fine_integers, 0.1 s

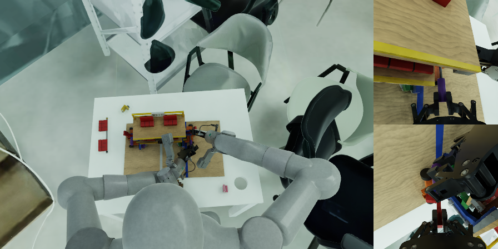R 501 -103 79, 52 42 -75, 1 87 49, 8. L 436 -77 43, 70 -40 -59, 0 -83 56, 13. Camera 18 -35 1278, 40 -2 -92, -7 -100 -1
50144,-10338,7937,1961,25268,6633,768,43584,-7712,4324,23796,2966,9793,1259

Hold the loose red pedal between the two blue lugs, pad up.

50067,-10235,7634,1964,25263,6639,0,43590,-7733,4336,23799,2971,9797,0
